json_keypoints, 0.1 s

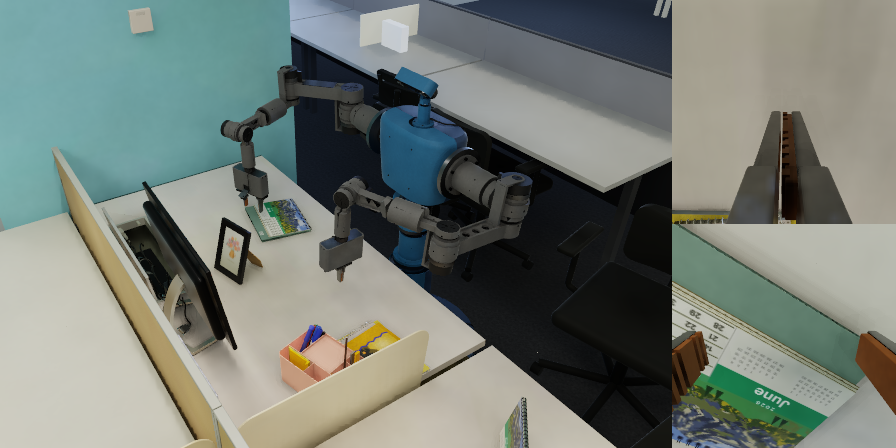R 412 -428 65, -1 0 -100, 33 -95 -1, 68. L 392 111 82, 0 -4 -100, -100 -3 0, 0. Camera 1211 1300 1269, -46 -68 -56, -83 56 0
{"right": {"points": [413.4, -429.0, 185.1, 397.9, -387.0, 65.4, 426.4, -469.8, 64.7]}, "left": {"points": [391.3, 115.5, 201.6, 381.7, 110.6, 81.7, 401.7, 111.2, 81.7]}}

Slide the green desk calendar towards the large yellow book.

{"right": {"points": [381.3, -460.3, 193.1, 354.1, -424.6, 73.4, 406.0, -495.7, 72.8]}, "left": {"points": [391.2, 115.6, 201.6, 381.7, 110.7, 81.6, 401.7, 111.2, 81.7]}}
